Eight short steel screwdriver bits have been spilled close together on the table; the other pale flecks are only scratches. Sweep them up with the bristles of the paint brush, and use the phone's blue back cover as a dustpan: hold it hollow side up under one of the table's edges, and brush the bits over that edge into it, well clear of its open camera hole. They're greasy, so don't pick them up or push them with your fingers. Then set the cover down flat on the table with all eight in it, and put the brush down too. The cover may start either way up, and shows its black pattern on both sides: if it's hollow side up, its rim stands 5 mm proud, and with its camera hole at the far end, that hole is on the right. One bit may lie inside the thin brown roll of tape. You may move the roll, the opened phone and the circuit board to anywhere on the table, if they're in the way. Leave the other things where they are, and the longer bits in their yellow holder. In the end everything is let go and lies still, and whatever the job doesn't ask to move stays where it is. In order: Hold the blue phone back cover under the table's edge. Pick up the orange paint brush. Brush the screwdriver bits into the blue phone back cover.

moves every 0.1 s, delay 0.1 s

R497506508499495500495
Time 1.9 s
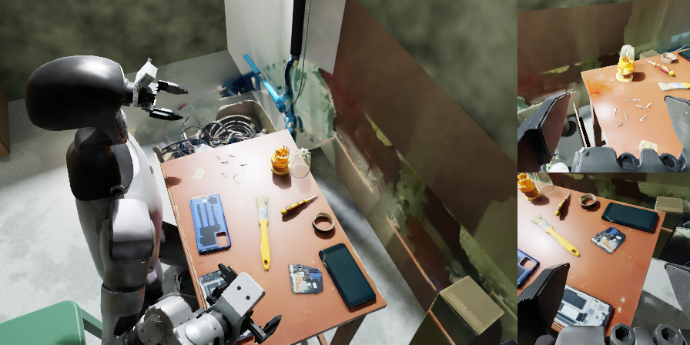C552 R500682320556559558569505428081e443680297 L453683444596527496496500400082e399693409

R494511516498490500495
R489520530497481500486
R485526539495475499488
R481532547494470499481e488498500
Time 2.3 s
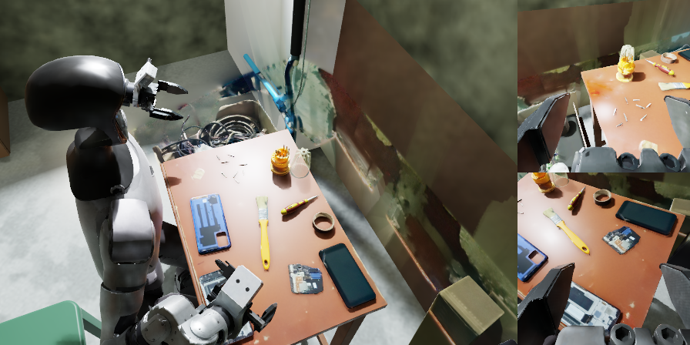C552 R496689330542561567583504444064e442681298 L453683444596527496496500400082e399693409

R480534550494468499487e493494496
R478532553496467499482
R480531551497469499488
R480532547496470500483
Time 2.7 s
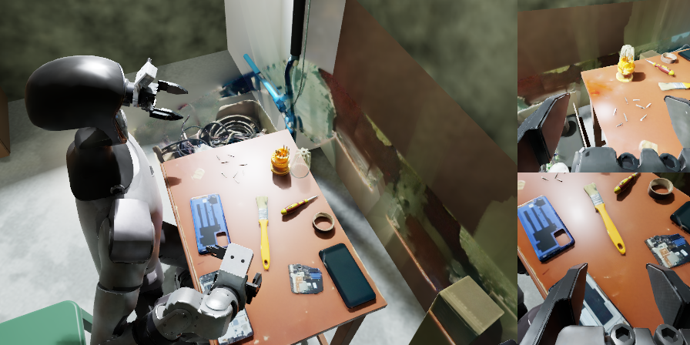C552 R490701347516565574598501478042e443682299 L453683444596527496496500400082e399693409

R481532545495471500488
R480532543495472500484
R479532542495473500489
R481527534496477500488
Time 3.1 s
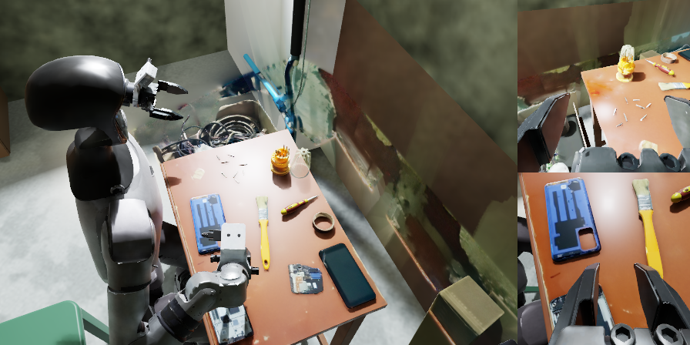C552 R484711362493569572599500510022e452684301 L453683444596527496496500400082e399693409

R484523527497481501493
R490513515498489501500
R495505508499494500500
R497500503
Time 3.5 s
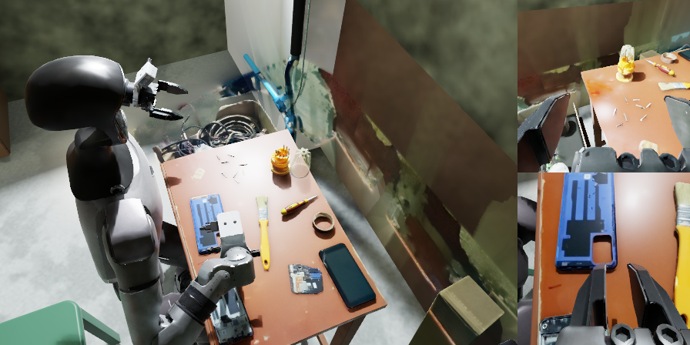C552 R481716367483571569597502522018e457685304 L453683444596527496496500400082e399693409

R499498502
R500498502
R501498502
R500498502
R500498501
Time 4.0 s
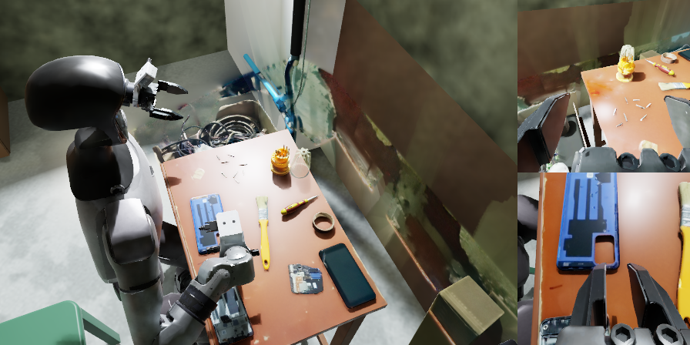C552 R481716367483571568597502523018e457685304 L453683444596527496496500400082e399693409

R500498501
hold
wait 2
R499510508
R498520516
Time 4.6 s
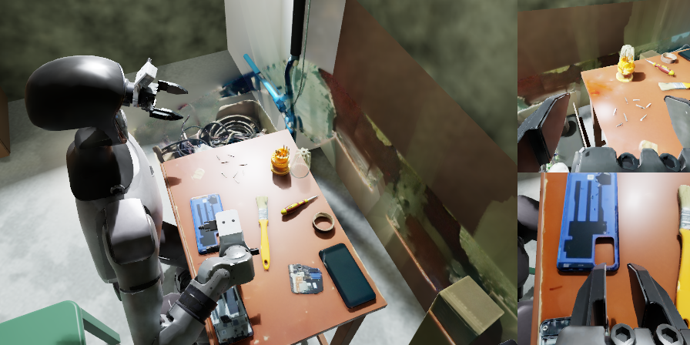C552 R481717369483570569597500524018e457687306 L453683444596527496496500400082e399693409

R497529521500501500500
R496532521
R495526517
R495521513
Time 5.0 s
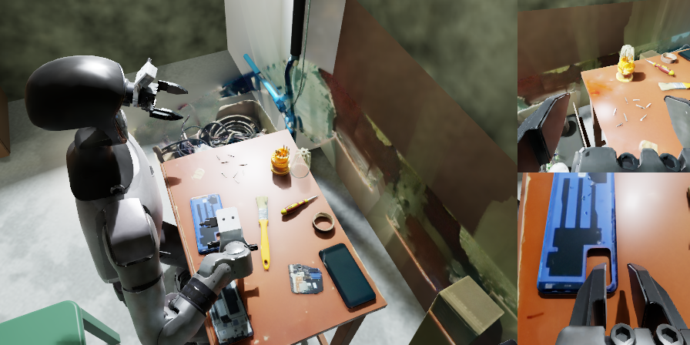C552 R480725375484570569597500523018e457689309 L453683444596527496496500400082e399693409

R496512506
R498506503
R499502501500500501483
R499502501499500501483
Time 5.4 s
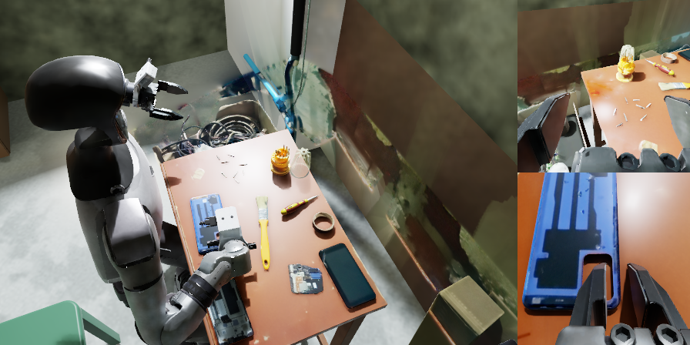C552 R480727377484570569597500523007e457690311 L453683444596527496496500400082e399693409

R499502500499500501494
R498502500499500501495
R498502500500500501495
R498502500500500501495
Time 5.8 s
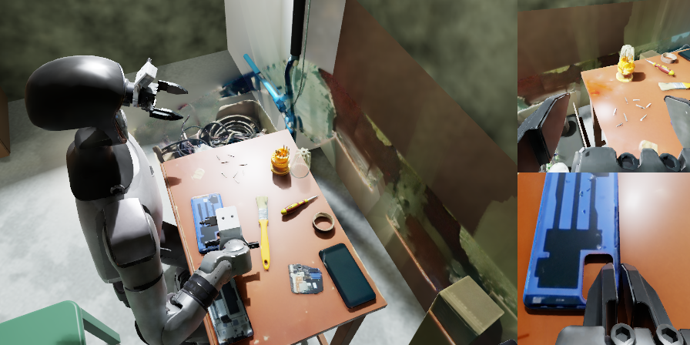C552 R480727377483570569597500523006e458690312 L453683444596527496496500400082e399693409

R498502499
R499501499
hold
R499501499
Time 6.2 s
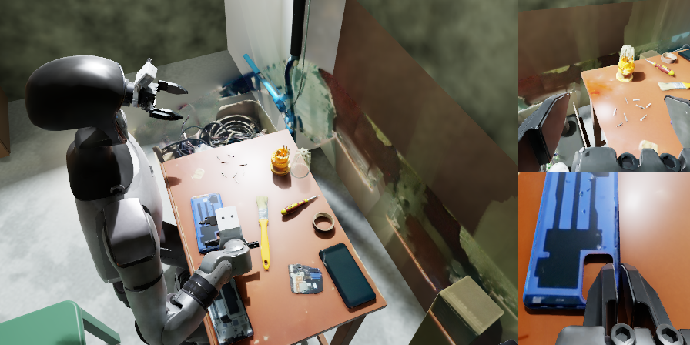C552 R480727377483570569597500523006e458690311 L453683444596527496496499400082e399693410

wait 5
R500489499 L501502496496502501500
R500476499 L502504493491504502500
R500466502504496495495 L504506487484507504491
R502461508510491489495 L504508482479509505491e486487511
R502464511515485483495 L505511477473512507487e485485513
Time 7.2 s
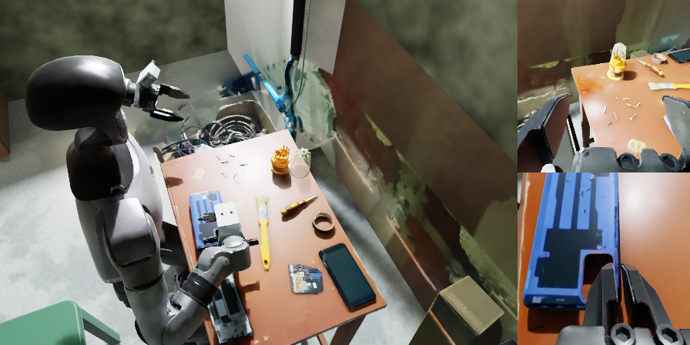C552 R480720377484570570597497525006e459689310 L454685441595530486490485402075e398691412

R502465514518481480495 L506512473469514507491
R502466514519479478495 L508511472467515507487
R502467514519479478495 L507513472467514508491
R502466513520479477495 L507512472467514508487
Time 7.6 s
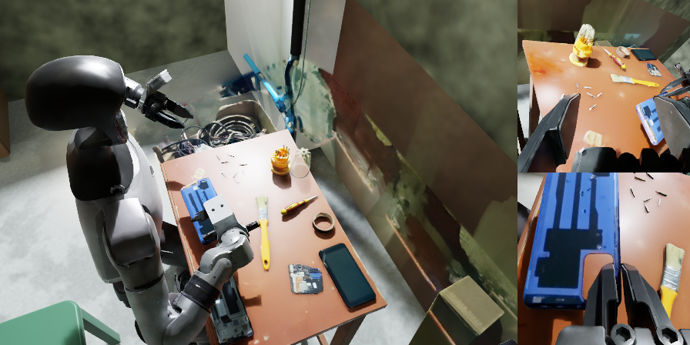C552 R480711381482560578585470543006e461688309 L456690432587529460479449416059e395688417

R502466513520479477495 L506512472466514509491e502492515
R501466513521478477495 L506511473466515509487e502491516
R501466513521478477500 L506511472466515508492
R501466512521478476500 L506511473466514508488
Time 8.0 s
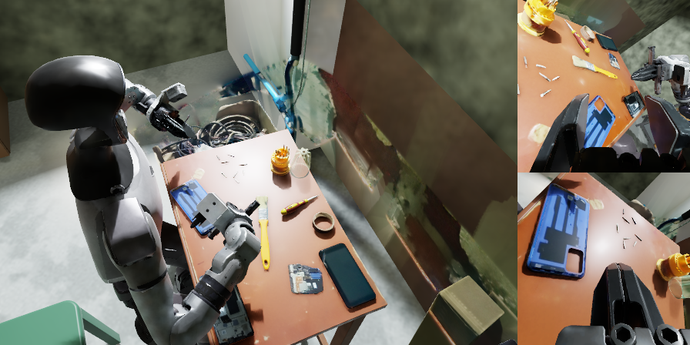C552 R480700386474546585558437552000e466687311 L459695422574515435474416451042e398686422

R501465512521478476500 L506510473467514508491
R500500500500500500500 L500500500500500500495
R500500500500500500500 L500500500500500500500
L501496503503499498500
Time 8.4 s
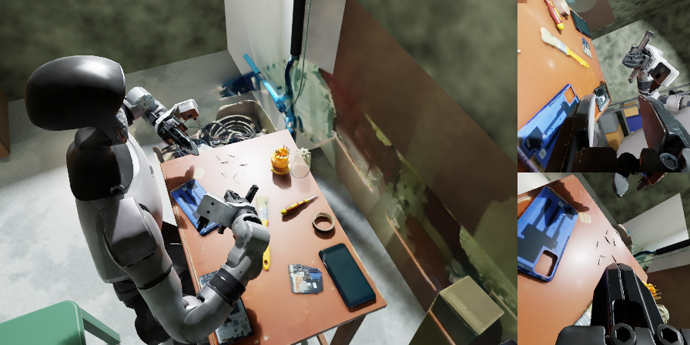C552 R480698387471543585550431552000e469686312 L459697418570509430476410463036e400687423

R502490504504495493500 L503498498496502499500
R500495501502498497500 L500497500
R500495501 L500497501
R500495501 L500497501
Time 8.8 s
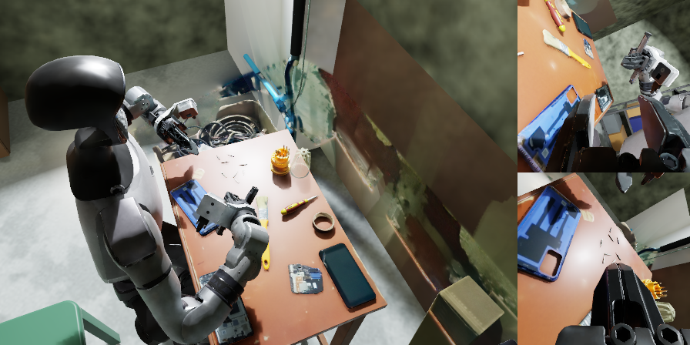C552 R481697387470543585547429552000e468687312 L460697418570508429475409466036e400687423

R500495501 L501497501
R500498500498501501514 L501497501
R501503500495503505506 L500498501
R501510499488506510500
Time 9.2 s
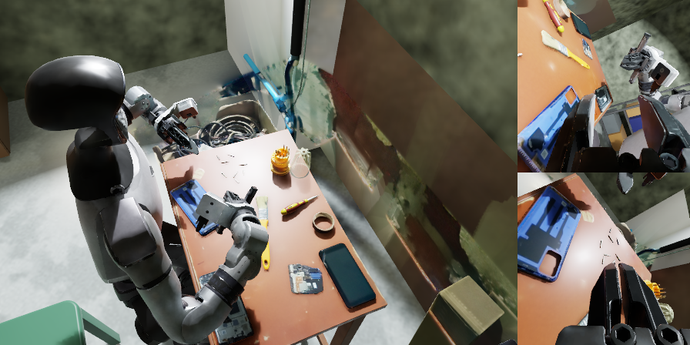C552 R481697387470544585548430553008e469687313 L460697418569507428475409466036e400687423

R499515499484507514500
R497519499481508517506
R497522498479509519506
R497523498477510520508
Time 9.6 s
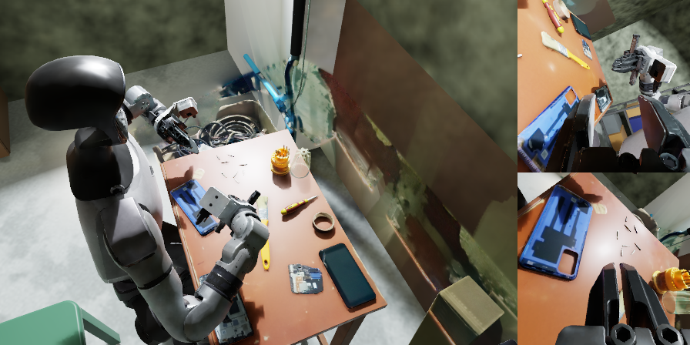C552 R480704387468558575565456561008e470687315 L460697418570507429474409466036e400686423

R497524498476510521505
R497523497477510519506
R498523496479509518500
R499520496482508514500
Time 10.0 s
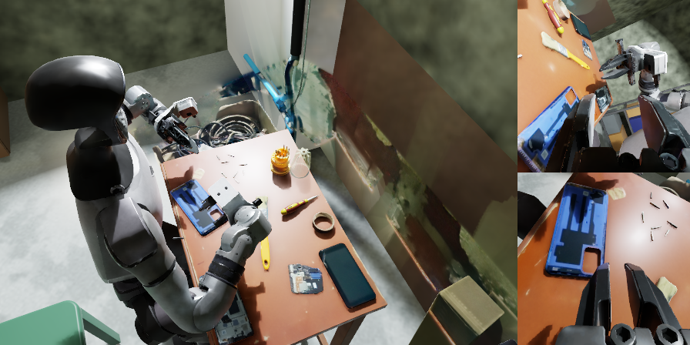C552 R479711386462567563578487561014e473687318 L460697418570507429474409466036e400686423

R500516497486506511500
R500509498492504506500e508495502
R501505498496502503500e506495499
R499502499
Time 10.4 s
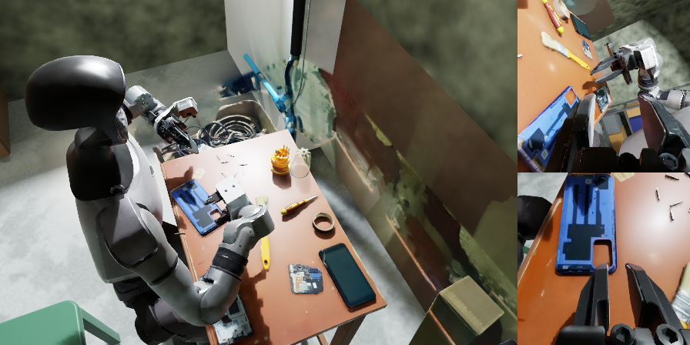C552 R479714386460571558581498559014e475686320 L460697418570507429474409466036e400686423

hold
hold
hold
hold
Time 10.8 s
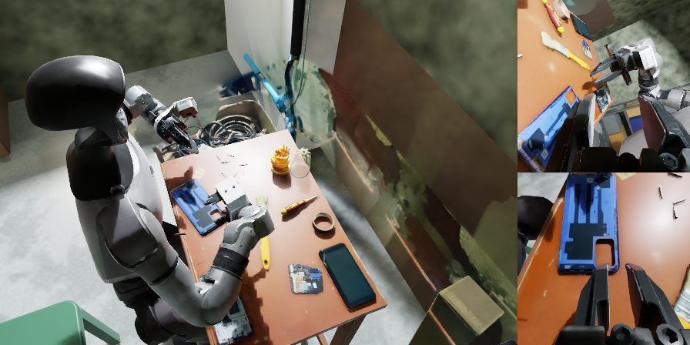C552 R479714386459570558581499558014e475686321 L460697418570507429474409466036e400686423

R498511507
R495522513499500500500
R492531517
R492534516497499500500
R493528513
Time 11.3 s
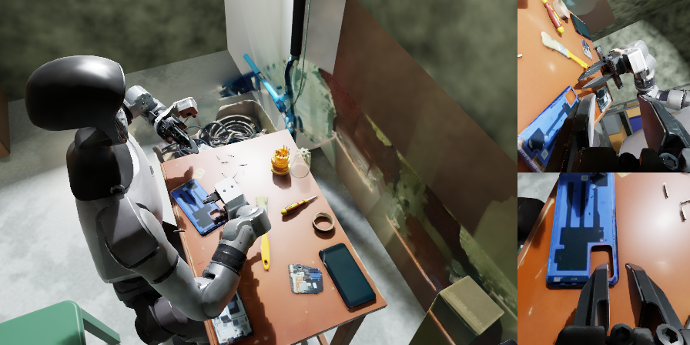C552 R476722391458570558581501558014e474688324 L460697418570507429474409466036e400686423

R494521510
R496512505
R498505502
R500502500500500498486
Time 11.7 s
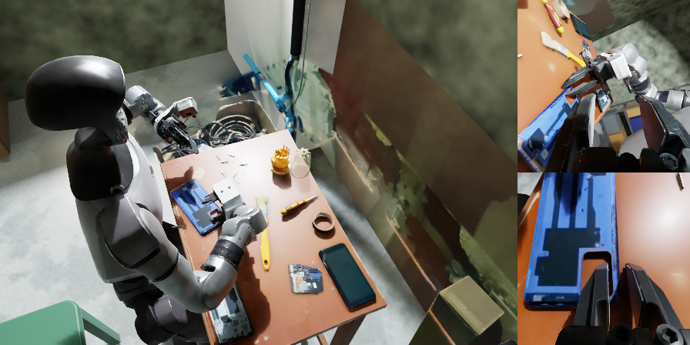C552 R475727394457570557581502559014e473690328 L460697418570507429474409466036e400686423

R500502500500500499486
R499501499500500499495
R499501499499499500495
R499495499499500500495
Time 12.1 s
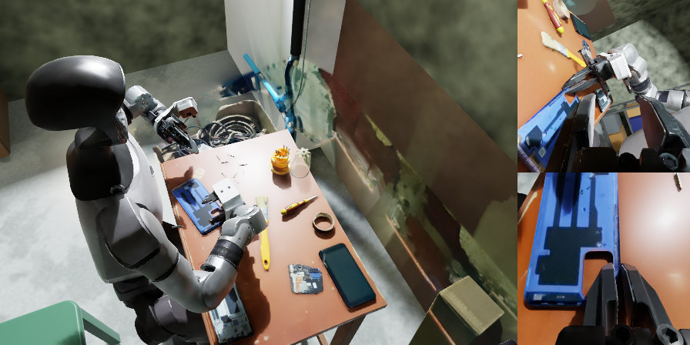C552 R475727394458571557581500558006e473690327 L460697418570507429474409466036e400686423

R499489499
R500482500
R501479501
R502485501
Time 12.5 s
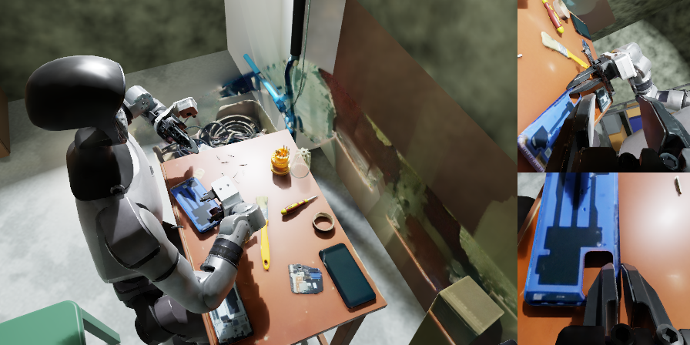C552 R475723394458572556581502558006e473689327 L460697418570507429474409466036e400686423

R501491501
R501495501
R501496501
R501497501
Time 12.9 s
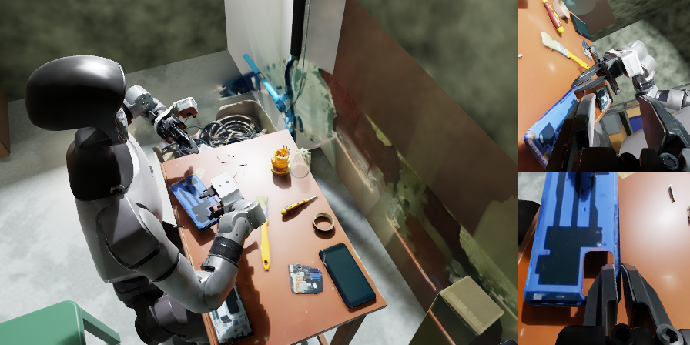C552 R475722394458572556581502558006e474689327 L460697418570507429474409466036e400686423

R501497501
R501497501
R501498501
hold
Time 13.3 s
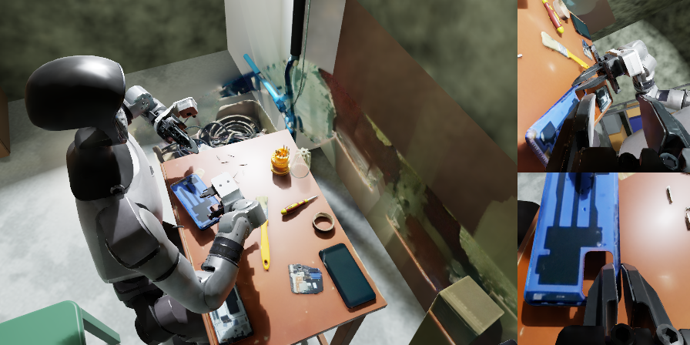C552 R475721394459571557582501558006e474689327 L460697418570507429474409466036e400686423

hold
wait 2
R501496499504497496495
R502491499507495493495
R503482498512491488495
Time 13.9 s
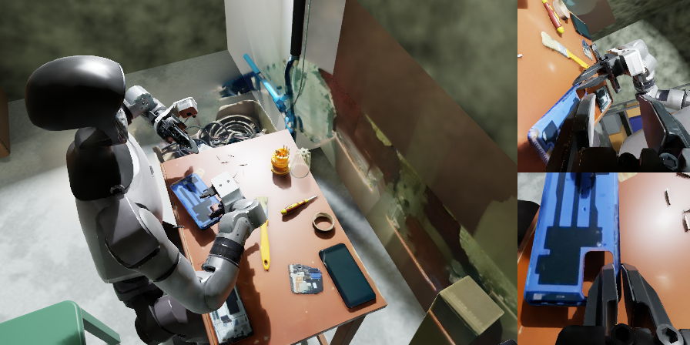C552 R476720393459571558580497560006e474688325 L460697418570507429474409466036e400686423

R503476498516489485495
R505470497521486481495 Le495492505
R506466497524484478495 Le494491505
R506463497525483477495
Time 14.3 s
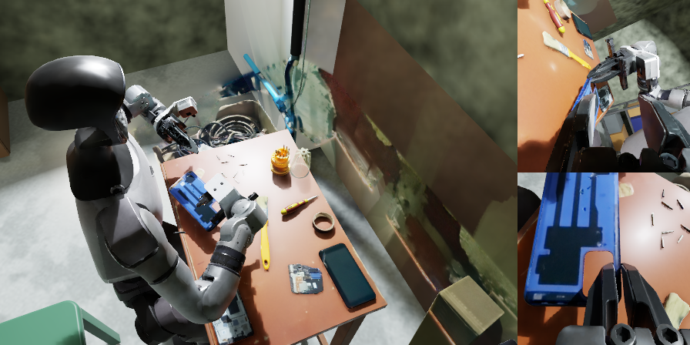C552 R478710392465565568563463568006e475686320 L459697418569508428474410466036e399685424

R505463497525483478495 L502500499
R504464497524484479495 L504501495497503501500
R504465496524484479495 L507502489493505501500
R505466495523485479495 L513503480487510501492
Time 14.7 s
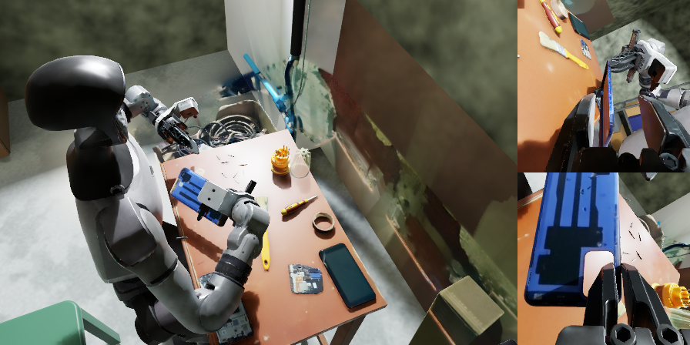C552 R480699391466555576539435565006e476683316 L461697417567505426473409469036e401685425

R506466495523485479495 L516504474483513500492e522505508
R507466495523485479495 L517505470481516501489e526506508
R507466494523484480495 L517506469480516501493
R507466494523484480495 L514506473483513501493
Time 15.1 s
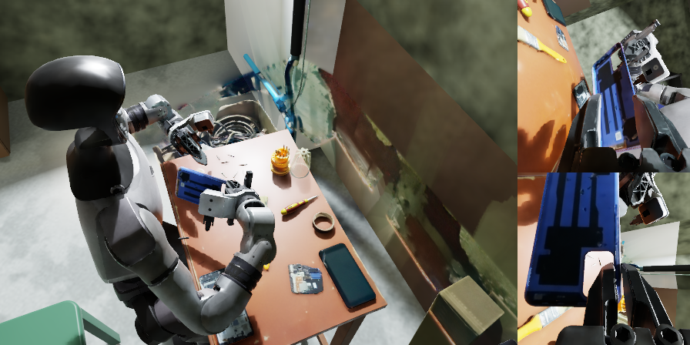C552 R482688389463543583508413549006e479680315 L468697407554487417468405494023e409688427

R507466493523484480495 L510507478487510502500
R506468493522486481495 L504507488493506503500
R506471494520487482495 L501504495497503502500
R505478495516490486495 L499503498e498494507
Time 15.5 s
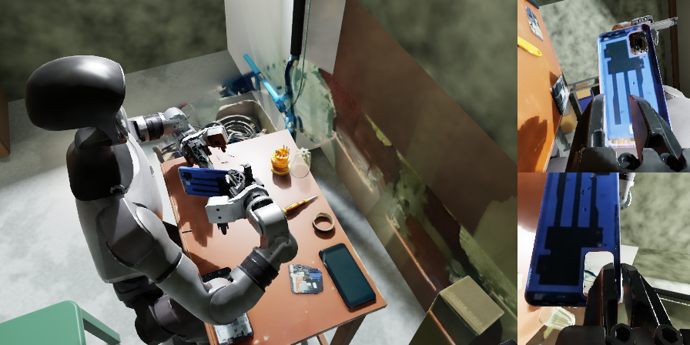C552 R483677387456531584478405523006e483677319 L470698402547478414470405509020e415690427

R505483496512492489495 Le498493508
R503491497507496495495
R502496498503499498495
R502499499
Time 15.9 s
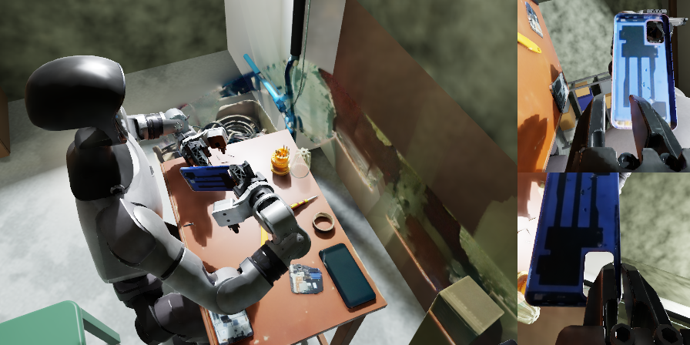C552 R484673386453527584467406511006e486676321 L470699402546478414470405508020e415689428

hold
hold
hold
hold
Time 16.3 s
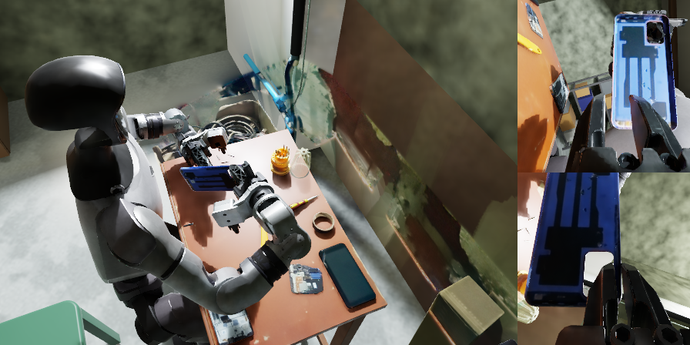C552 R484672386453526584468406511006e486676321 L470699402546478414470405508020e415689428

hold
hold
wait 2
L500500490
L500499479499499499500
